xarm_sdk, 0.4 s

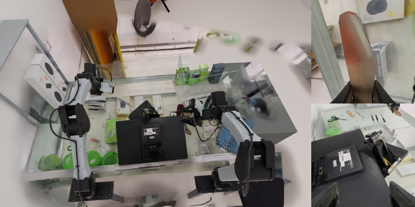R 293 -159 183, 18 92 -36, 98 -20 -2, 55. L 573 304 65, 41 -7 -91, -90 15 -41, 21. Camera -103 -3 937, 53 -3 -85, -6 -100 0
right.set_servo_cartesian([293.0, -158.6, 183.3, -176.6, -69.0, 75.5])
right.set_gripper_position(477)
left.set_servo_cartesian([573.4, 304.3, 65.3, -155.7, 0.0, -99.2])
left.set_gripper_position(181)

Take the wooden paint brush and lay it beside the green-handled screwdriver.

right.set_servo_cartesian([293.0, -158.6, 183.8, -176.9, -69.1, 75.7])
right.set_gripper_position(489)
left.set_servo_cartesian([564.5, 310.7, 46.3, -158.9, -0.2, -98.7])
left.set_gripper_position(0)
